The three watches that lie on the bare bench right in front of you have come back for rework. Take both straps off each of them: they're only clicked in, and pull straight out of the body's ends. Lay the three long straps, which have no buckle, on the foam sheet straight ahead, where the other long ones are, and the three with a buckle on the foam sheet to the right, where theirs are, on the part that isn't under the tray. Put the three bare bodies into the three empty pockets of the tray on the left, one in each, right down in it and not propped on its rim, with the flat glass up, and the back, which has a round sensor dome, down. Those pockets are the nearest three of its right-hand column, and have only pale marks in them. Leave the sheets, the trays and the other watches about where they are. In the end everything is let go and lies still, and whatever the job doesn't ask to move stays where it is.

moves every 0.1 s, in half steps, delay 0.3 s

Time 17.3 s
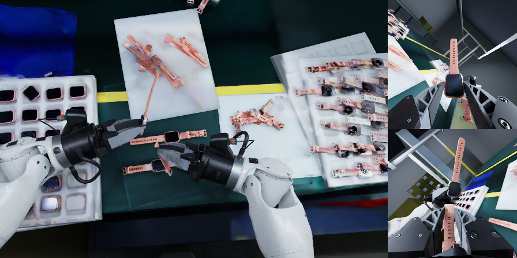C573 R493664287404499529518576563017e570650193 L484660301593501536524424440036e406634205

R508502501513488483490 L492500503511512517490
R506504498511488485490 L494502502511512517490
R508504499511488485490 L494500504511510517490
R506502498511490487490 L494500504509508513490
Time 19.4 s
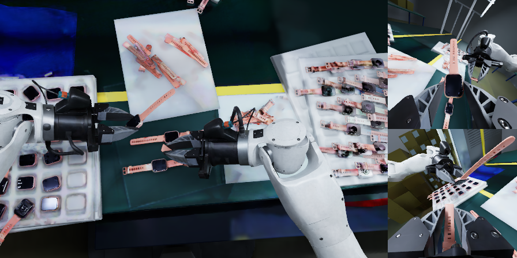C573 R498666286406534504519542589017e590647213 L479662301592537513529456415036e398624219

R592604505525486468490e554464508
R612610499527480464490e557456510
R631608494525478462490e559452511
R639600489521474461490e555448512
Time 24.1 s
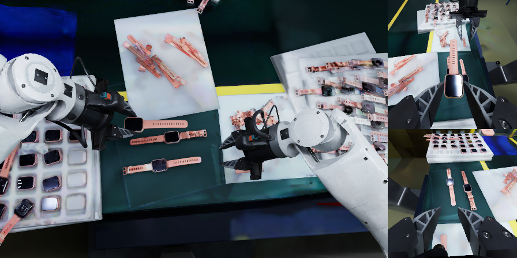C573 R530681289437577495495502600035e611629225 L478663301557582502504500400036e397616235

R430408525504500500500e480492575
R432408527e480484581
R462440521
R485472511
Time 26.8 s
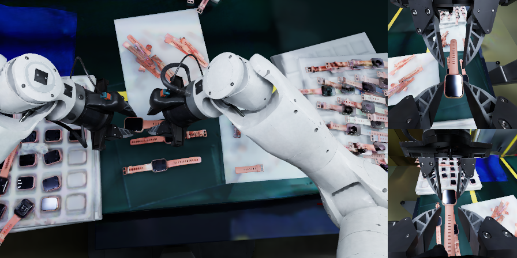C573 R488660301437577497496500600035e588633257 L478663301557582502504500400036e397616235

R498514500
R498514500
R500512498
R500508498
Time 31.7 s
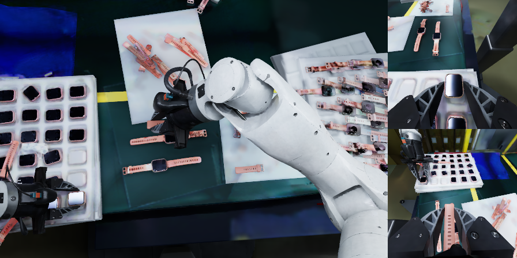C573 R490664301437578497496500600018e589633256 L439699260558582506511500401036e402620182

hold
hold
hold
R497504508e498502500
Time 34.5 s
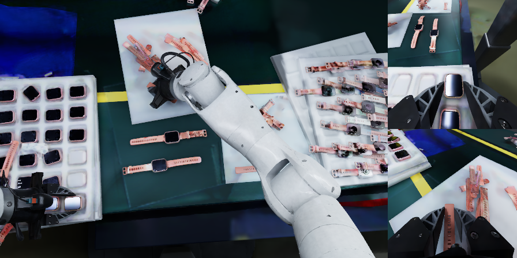C573 R484709346445577534553501585018e562639262 L438699259557582506511500401036e402619180

R500502500 L500506500
L502508500
R500502500 L502506500e492490505
R500504500 L502506500e490488505
L500506496
R500504500 L500506496
R498504500 L500506498
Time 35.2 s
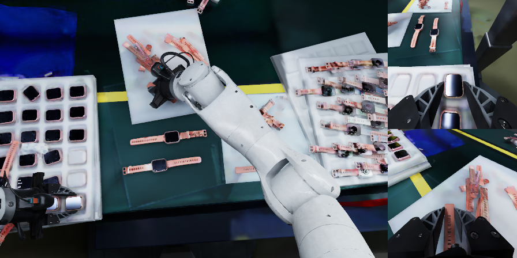C573 R484709346445577534553501585018e562639262 L438700259557582507511500401036e402619181

R498504500 L500506500
R498506498 L500506502
R500506498 L500506502
R500506498 L500506500
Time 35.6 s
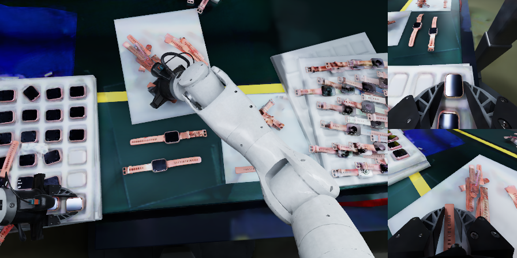C573 R484710346445577534553501585018e562639262 L438702258558582506511500401036e401618181

R500508498 L500506500
R500508498 L500508502
R500506498 L502506502
R498504498
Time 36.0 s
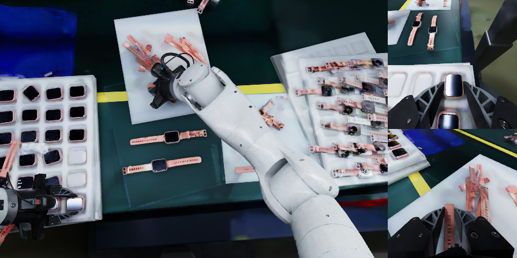C573 R484711346445576534553501585018e561639262 L438703258557582506511500401036e402619181

hold
hold
hold
R500500500500500500515 L500500500500500502514
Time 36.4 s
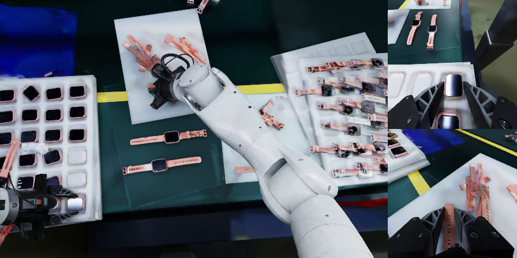C573 R484711346445577534553501585018e561639262 L438704258557582506511500401036e402619182

R500498500500500500515 L500498500500500502508
R500484500500500500512 L500484500500500500506
R500472500 L500470500
R505466492502496500500 L511462509
R510468481500492498500 L527462516
R512474475498492498500 L535460521502500498500
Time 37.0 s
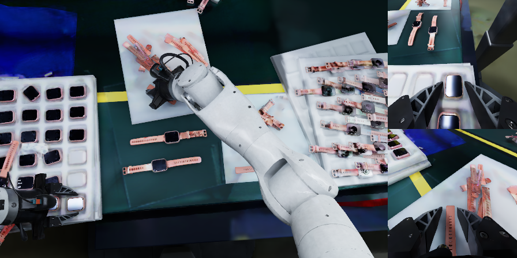C573 R483710346445577534553501585031e562639262 L438702259557582506511500401044e401619181

R512474477500492498500 L535458521
R509486485 L519474513e489490509
R506498494 L506490506e489488507
R504504496
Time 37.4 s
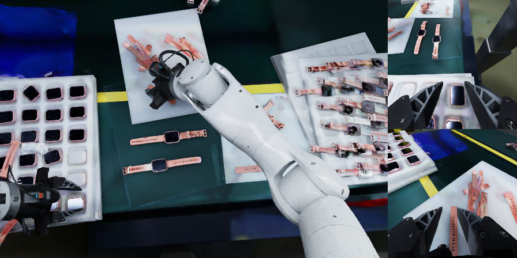C573 R484702342444577531548500588031e566638262 L444693262558581507512500401044e401618182

R504502496
R504502496
R504502498
hold
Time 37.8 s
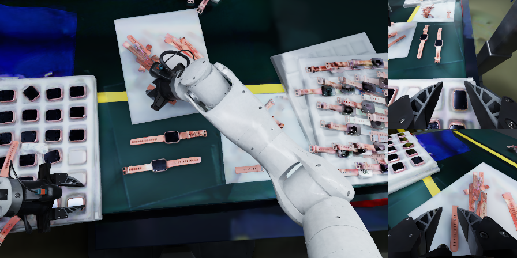C573 R484701341444577531547499588031e568638261 L445692263558581507512500401044e400617183

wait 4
R499502488500496500500e506502496
R501504458502482500500e523506486
R507508414504464498500e546508473
R516516373502452494500e563508463
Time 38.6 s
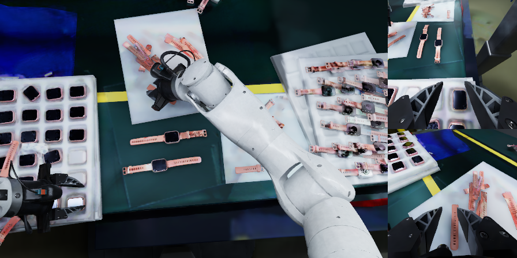C573 R484702340444577530546500589031e570639260 L445692263558581507512500401044e399617183

R528524342501444490500e574504456
R537524326499442490500e574498452
R547522329497446490500e570494453
R547516357495456492500e555492460
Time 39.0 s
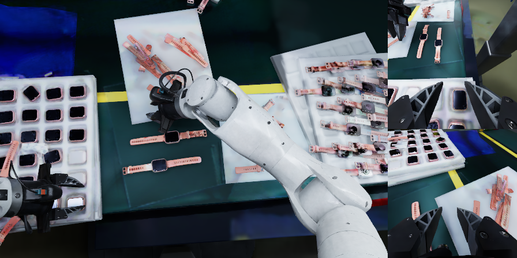C573 R485703320439578514520497598031e578639256 L445692263558581507512500401044e399616183

R535510408496474494500e536494475
R517506465500490496500e515496489
R505502492
hold
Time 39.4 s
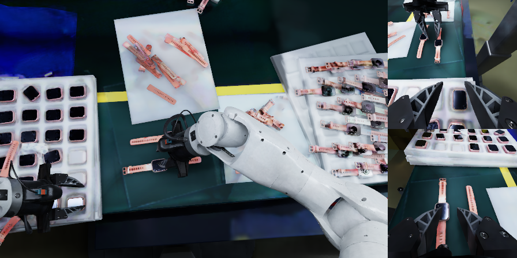C573 R492706289443581491484500599031e589639248 L445692263558581507512500401044e399616183

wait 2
L506504504500498498500e504506500
L521518516500494496500e512524507
L540534533498488494500e523548518
L565542547499488492500e532566533
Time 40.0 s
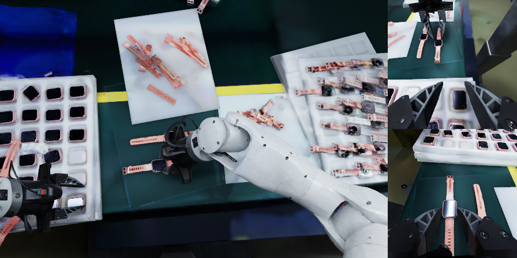C573 R494706286444582489482500598031e591638247 L445692263558581507512500401044e400618183

L590542561501490492500e538574549
L607538570501494492500e541574563
L615528571503500492500e541568573
L609516567504504496500e539554571
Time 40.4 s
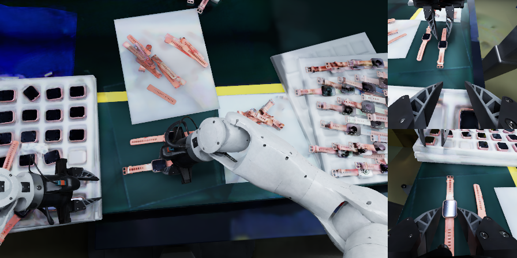C573 R494706286444582490481500598031e591638247 L455699269560579510519498402044e404626188

L588508553504506498500e531538561
L558502535504504498500e519522540
L523502516e509508517
L504500504
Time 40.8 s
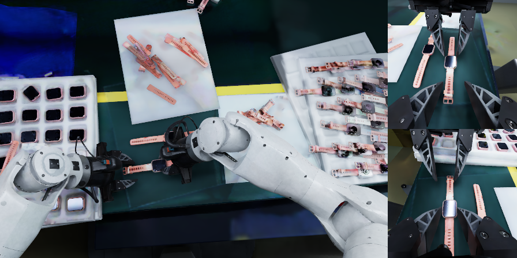C573 R494706286444582490481500598031e591638247 L478705283563577511519499402044e412639201

hold
hold
hold
R498502500500502500522 L500502502502500500491
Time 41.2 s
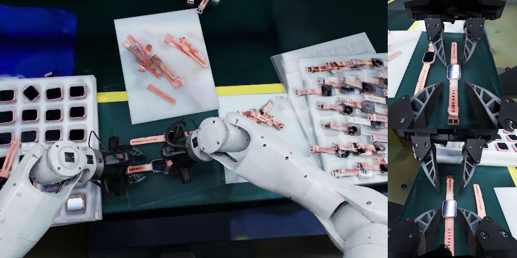C573 R494706286444582490481500598031e591638247 L481705285563577512518500402044e414641205

R498504500500502500522 L502506502500500500491
R498506498498502500512 L502508500500502500495
R498508500 L504508500
R498510500 L504508500
R496508498 L504506500
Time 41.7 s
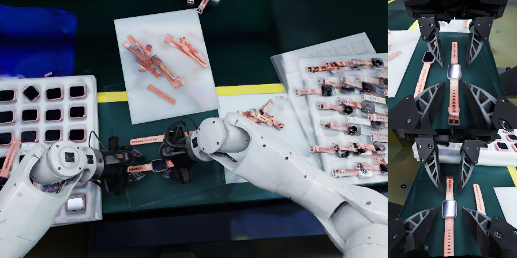C573 R494707286444582490482500598052e591638246 L481706285563577512518500402035e414641205

R496508498500502500500 L502506500
R496508498 L504506500
R498508498 L504506500
R500508500 L504506502
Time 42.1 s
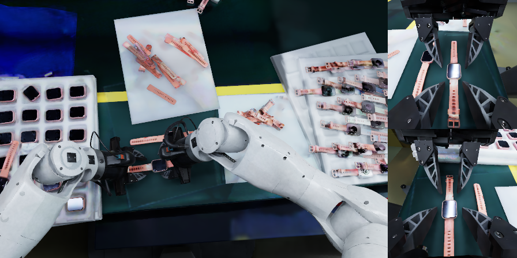C573 R493708286444582490482500598052e590639246 L482707285563577511518500402035e414641205

R500508500 L502506502
R498510498 L502506502
R498510498 L502508500
R498508498 L504508500
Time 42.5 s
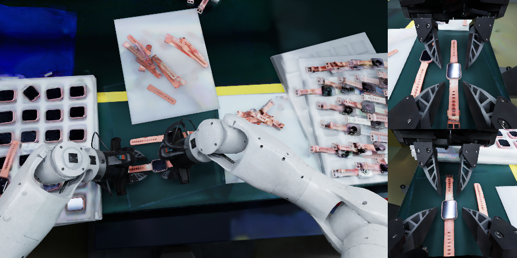C573 R493709286444582490483500598052e590639246 L482709285563577511518500402035e415642205

R498508500 L504508500
R498510500 L502506500
R498510500 L502506502
R498508498 L502508502
